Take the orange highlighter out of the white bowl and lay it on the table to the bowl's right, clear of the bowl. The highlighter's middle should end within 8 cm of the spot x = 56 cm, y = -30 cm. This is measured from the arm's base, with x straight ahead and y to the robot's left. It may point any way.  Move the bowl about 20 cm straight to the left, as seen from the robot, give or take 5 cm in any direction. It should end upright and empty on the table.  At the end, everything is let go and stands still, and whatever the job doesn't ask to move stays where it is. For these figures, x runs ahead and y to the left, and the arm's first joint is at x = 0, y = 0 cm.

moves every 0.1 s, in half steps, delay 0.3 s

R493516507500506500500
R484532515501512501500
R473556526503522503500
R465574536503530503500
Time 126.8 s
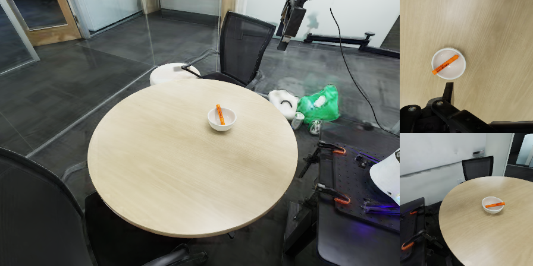C545 R554559397488599506478503402089e665475336

R462584542503534503500
R472562535501526501500
R470562535503526500489
R467562538504528501489
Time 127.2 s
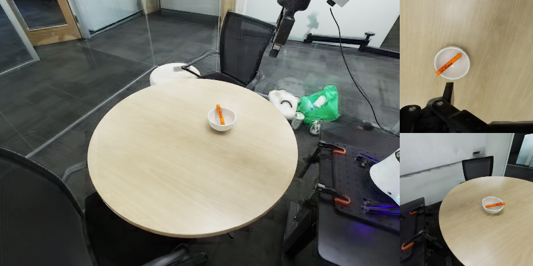C545 R550568400487599507467503406089e660475337

R461570540504532501492
R470558535504526501500
R470562538504526501493
R465564542504528501494
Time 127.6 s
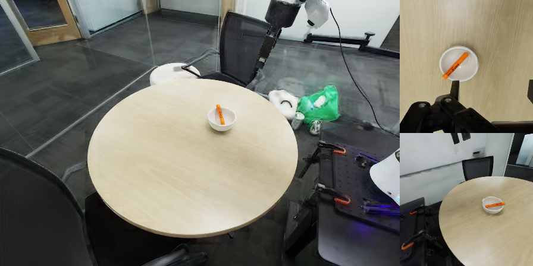C545 R546578405487599509454502411078e652474341

R461570546506532503494
R467556538506526500500
R464560540506526500493
R458562543504528501493
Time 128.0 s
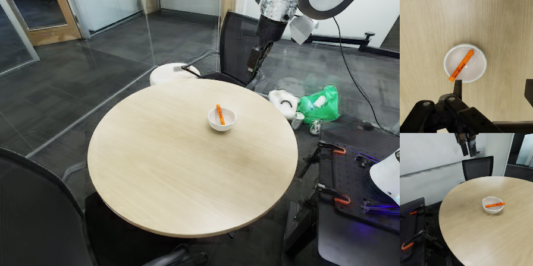C545 R542588409486598512443502418071e643475345

R454570550504532501493
R461556543504526501500
R461562543504526501494
R458566546504528501494
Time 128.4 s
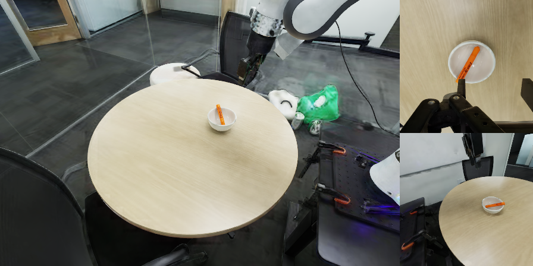C545 R538597413487598514432502427064e634477349

R455574549504532501495
R464560543504524501500
R464566543504526501494
R465570545506528503494
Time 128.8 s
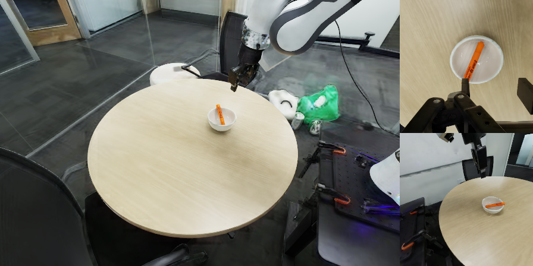C545 R533607417489598517422502437058e624480354

R462578547506532503494
R468562539504524501500
R468568536504524501500
R470566535506526503500
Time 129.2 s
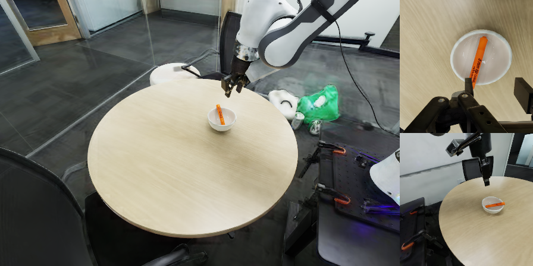C545 R530618422490598519414501448052e615485358

R471564533507526502500
R474558531506522500500
R475546526506518500500
R478536524504514501500
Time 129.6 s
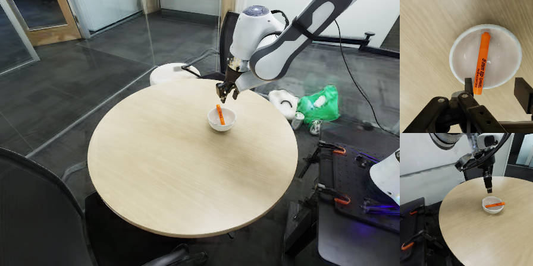C545 R527628426491597521409500460052e607491361

R483530522504512501500
R485524520504512501500
R487522518504510501500
R487520515504510501500
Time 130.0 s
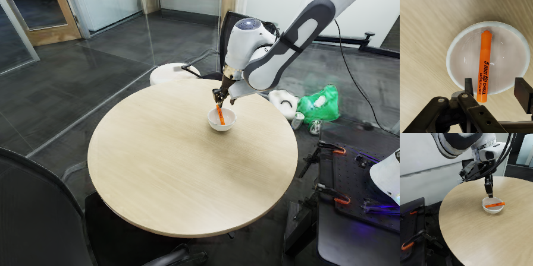C545 R526635428493597522406501467052e601496363

R486518514504508501500
R487518512504508501500
R487514512503508500500
R488510511503506500500
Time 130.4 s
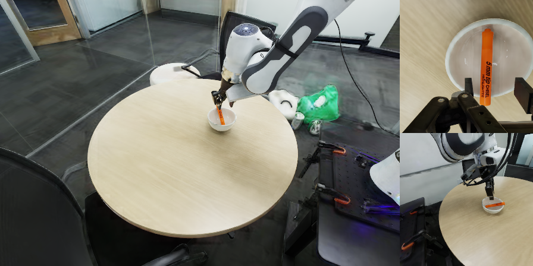C545 R525638429493597523404500470052e599498363

R489504508
R490500507
R490498507
R493498507
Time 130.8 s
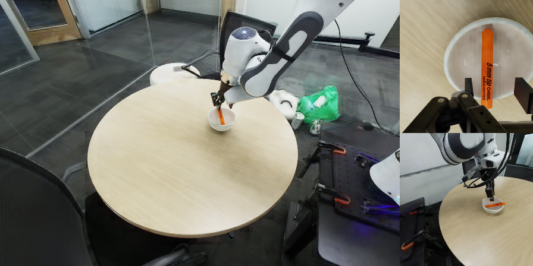C545 R525640430494597524404501472052e597499364

R494500506
R497502503
hold
hold
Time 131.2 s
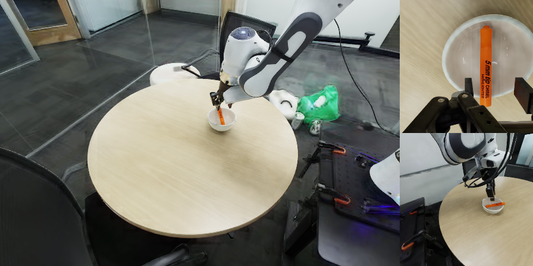C545 R524640430494597524404500473052e597500363

hold
hold
hold
R500514503
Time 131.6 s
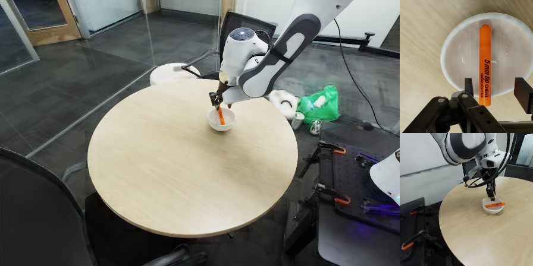C545 R524640431494597525404501474052e596501363

R499530504
R497556511
R495574515
R493578518
R493572521
R490554518
R490536515
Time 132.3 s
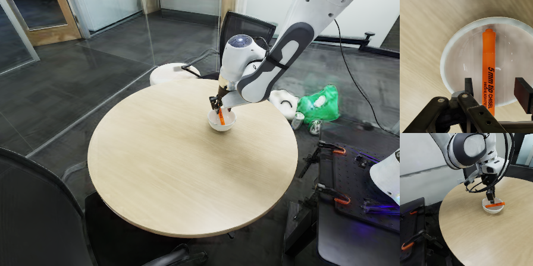C545 R524648431495597525404502474052e592505365

R490518510499500504486
R491508505499500504486
R493502504499500504489
R494500503
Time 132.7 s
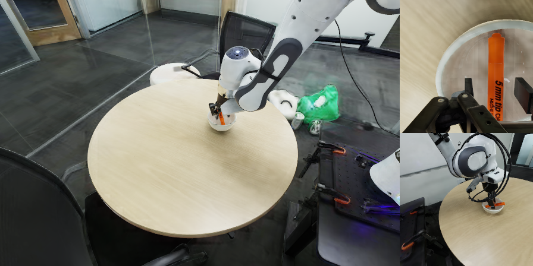C545 R524655433496597525404503474048e589511366

R496500501
hold
hold
hold
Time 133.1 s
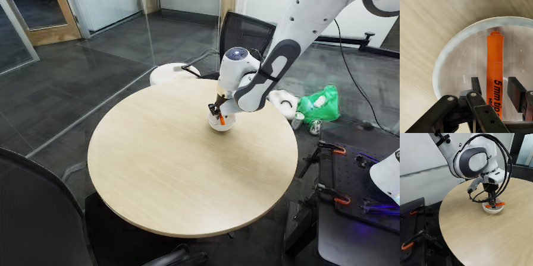C545 R523655434495597526403502474037e588511367

hold
hold
R500500497500498500462
R501500499500498500462
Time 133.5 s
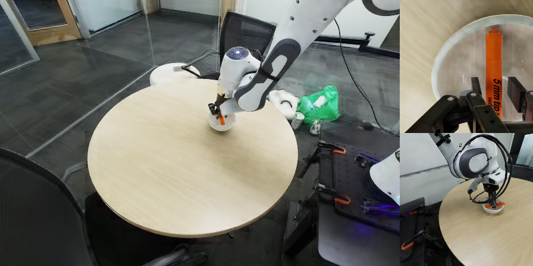C545 R523656434494597525403501475037e589511368

R501500499500498500466
R503500500500498500477
R503500500500498500483
R503500500500498500483
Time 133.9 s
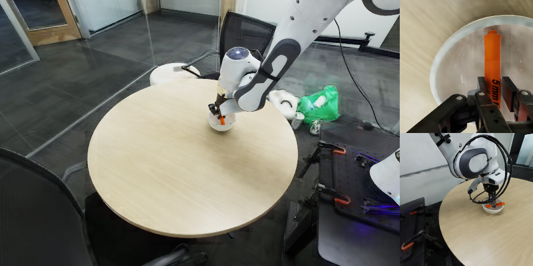C545 R523656434494597525403500475017e589511368

R503500500500498500483
hold
hold
hold
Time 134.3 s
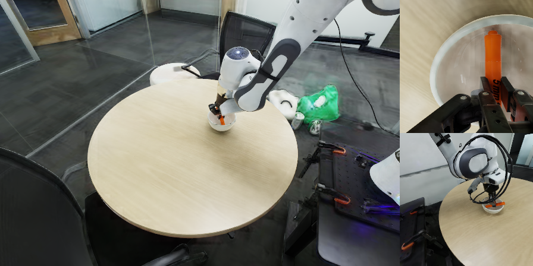C545 R523655434493597525404500473017e589511368

hold
R503484497
R503468497
R503426497
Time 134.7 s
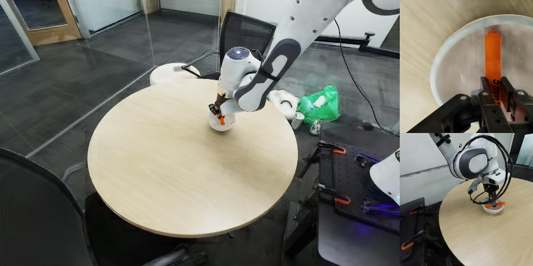C545 R523655434493597525404500473017e590510368

R503386497
R509374495
R514378492
R519414488
R520450486497502494490
R520478486497502494490
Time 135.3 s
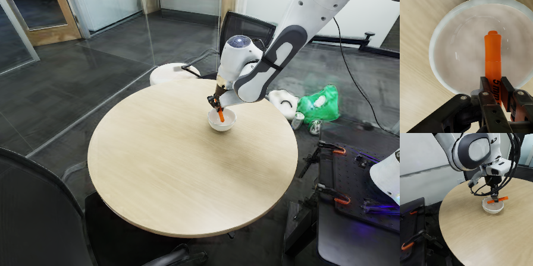C545 R521642435491596525404498473017e594505366

R517490489499502493490
R516492490
R511490492
R507488493
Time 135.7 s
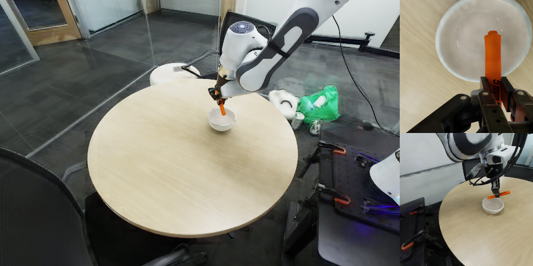C545 R522637435491596525404498473017e597500365

R504488496
R503490497
R503496497
R503500500
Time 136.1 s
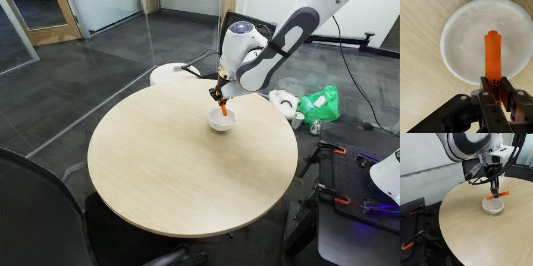C545 R523636434494597524404500473017e597500364

hold
hold
hold
hold
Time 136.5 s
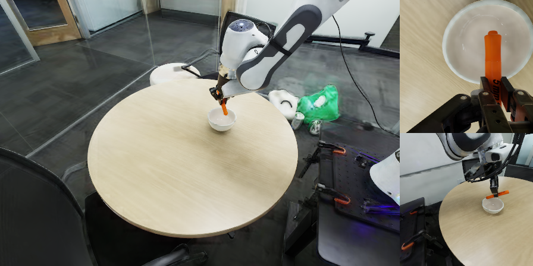C545 R523635433494597524404501473017e598499363

hold
hold
hold
hold
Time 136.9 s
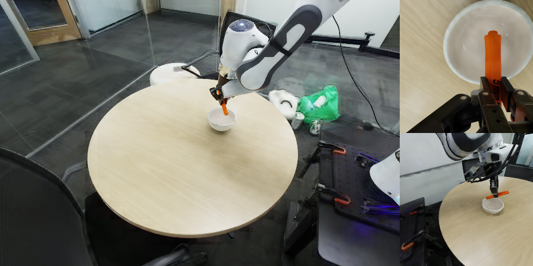C545 R524635433494597524403501474017e598499363

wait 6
R508502511497496500490
R521502524492492497490
R542504543486484494490
R560502562479478490490
R561498563476478490490
R560496565473478490490
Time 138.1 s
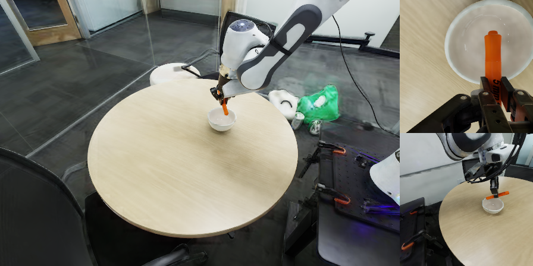C545 R526636435495597523404502472017e599499366

R557496559473476490490
R553500555472474491490
R551506556472474491490
R551512559472474491490
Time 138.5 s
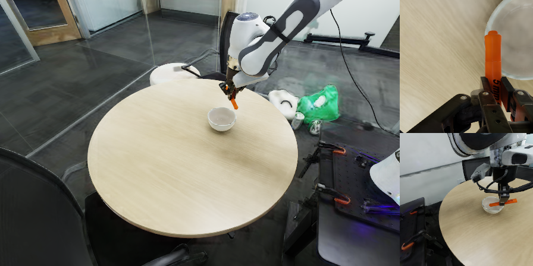C545 R537636446500599513407505463017e604499374

R547516560472474491490
R537542553470474492490
R526566544468474492490
R516578534469476494490
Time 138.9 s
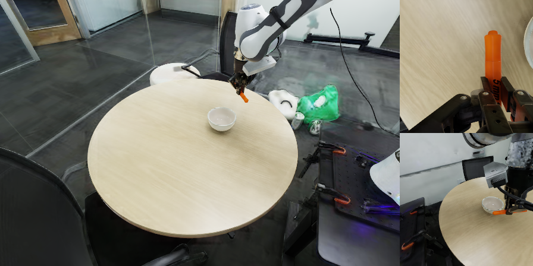C545 R548635455507600502413507452017e608502381

R500594523470476495490
R488596514473476495490
R481590507475478497490
R479568507479484498490
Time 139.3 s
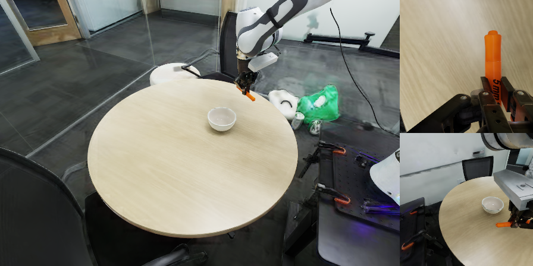C545 R555644460514599490419506442017e607510389

R480556508484490501490
R484544510490494504490
R487538507491496505490
R490534504491496505490
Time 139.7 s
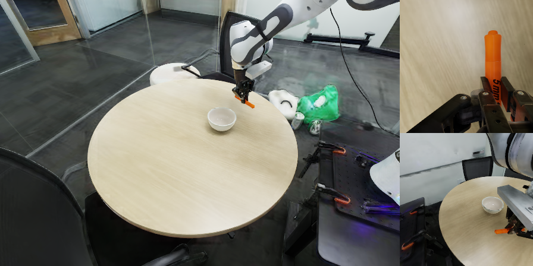C545 R554655460519597484424504435017e603521394

R490530504493496507490
R490526504493496507490
R489524505493498507490
R489524505494498508490
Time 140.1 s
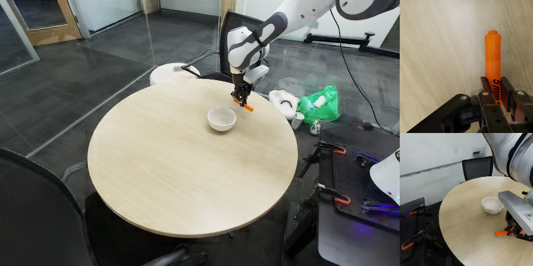C545 R554660460520596483424504435017e602526396

R487526504494498508490
R487524504494498508490
R487518504494498508490
R486514505496498507490
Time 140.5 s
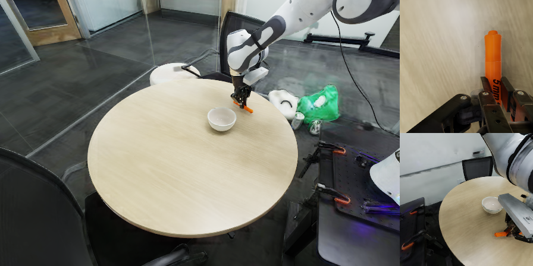C545 R554662460520596482424504435017e602528397

R486510505496498507490
R487508504496498507490
R489508503496498507490
R490508501496498507490
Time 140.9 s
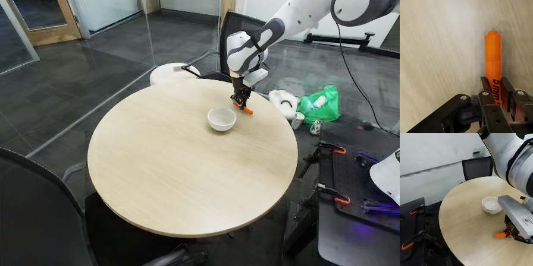C545 R554664460521596482424504435017e602529397

R494506503497498506490
R497504503
hold
hold
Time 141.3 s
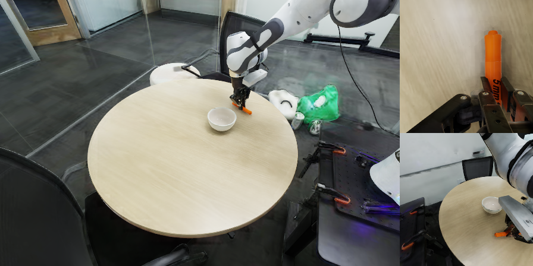C545 R553665461518596481425501434017e602530398

R499500499500500500529
R499500499500500500529
R499500499500500500529
R500500500500500500519
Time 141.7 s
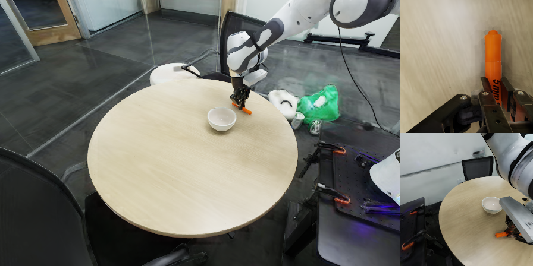C545 R553665461517596480425500434018e602530398

R500500500500500500509
hold
hold
hold
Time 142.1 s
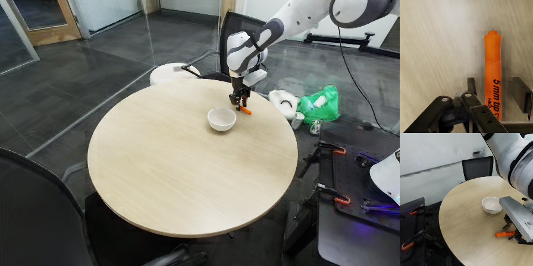C545 R552665461517596480425500434046e602530398

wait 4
R501484501
R501470501
R497440497500490506500
R496410490500482514500
R483390477498472521500
R475382460498468524500
R464398443499466525500
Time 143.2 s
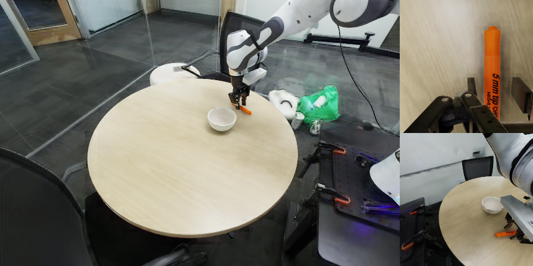C545 R550661463515597482428498431046e603527397

R458422430498466524500
R469448433498472518500
R473470437498476516500
R476482446500480514500
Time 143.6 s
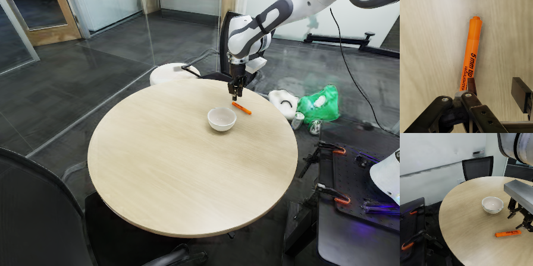C545 R542647459505598483441489420046e606519395

R480488453501482513500
R482488459500484511500
R488486464500486508500
R498486472500492506500
